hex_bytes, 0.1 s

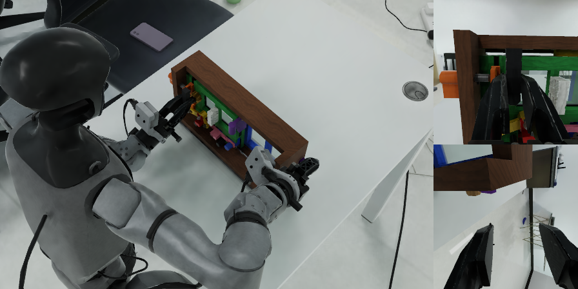R 171 873 510, 58 48 66, 41 -87 27, 46. L -66 921 718, 70 -34 63, 66 -1 -75, 14. Camera 1054, 0 84 55, 100 0 0

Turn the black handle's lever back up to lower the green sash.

8008008008008008006A480080080080E80B7FAFFF
